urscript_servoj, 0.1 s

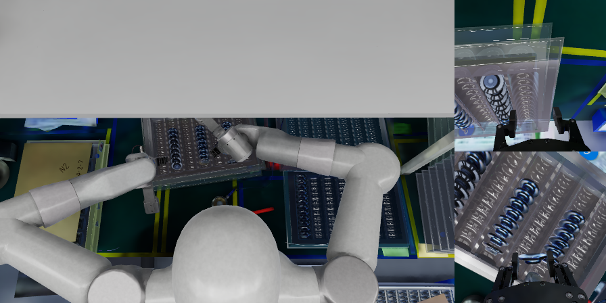R joints 81 20 -98 -94 122 46 -50, 448 37 125, 34 20 -92, 68 -73 9, 39. L joints -103 63 126 -121 40 -10 -57, 395 255 125, 40 5 -91, -13 99 0, 52. Camera 36 4 1222, 33 0 -94, -1 -100 -1
servoj([1.4189, 0.3478, -1.7027, -1.6328, 2.1239, 0.8040, -0.8690]) # right
rq_move(115) # right
servoj([-1.7952, 1.0925, 2.2074, -2.1120, 0.7001, -0.1796, -0.9927]) # left
rq_move(68) # left

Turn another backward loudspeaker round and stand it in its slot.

servoj([1.3506, 0.3639, -1.6319, -1.6333, 2.6255, 0.3413, -1.3447]) # right
rq_move(169) # right
rq_move(67) # left
